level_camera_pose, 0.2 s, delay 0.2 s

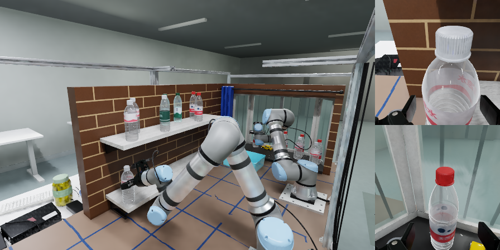R 745 561 2029, 29 42 86, 94 0 -33, 88. L -326 545 969, -74 43 52, 58 1 82, 88. Camera 774, 0 22 97, 100 0 0
R686640757529542586594500467088 L419636492426543552558501582088

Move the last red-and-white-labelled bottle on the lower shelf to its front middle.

R686640757529543586595500467088 L417638494426543552558500582088
